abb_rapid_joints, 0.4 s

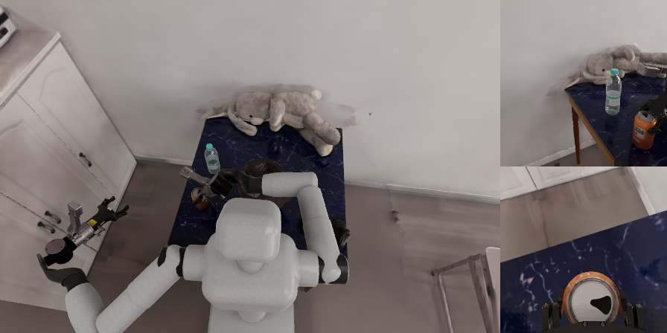R joints 84 -7 -101 -78 107 40 -26, 373 257 103, 23 51 -83, 91 -41 0, 65. L joints 65 44 -69 -89 -57 2 -71, 256 546 236, 85 -44 -28, -46 -89 -1, 71. Camera -195 -17 1263, 54 3 -84, 5 -100 -1
T_ROB_R: MoveAbsJ [83.9,-6.8,-101.1,-77.6,107.5,40.3,-25.9], vmax, fine, tool0;
T_ROB_R: g_MoveTo 65.5;
T_ROB_L: MoveAbsJ [65.4,43.5,-69.4,-89.0,-57.2,1.7,-70.5], vmax, fine, tool0;
T_ROB_L: g_MoveTo 70.6;

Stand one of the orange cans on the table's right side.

T_ROB_R: MoveAbsJ [93.0,-4.8,-92.7,-81.2,118.4,48.3,-31.5], vmax, fine, tool0;
T_ROB_R: g_MoveTo 59.1;
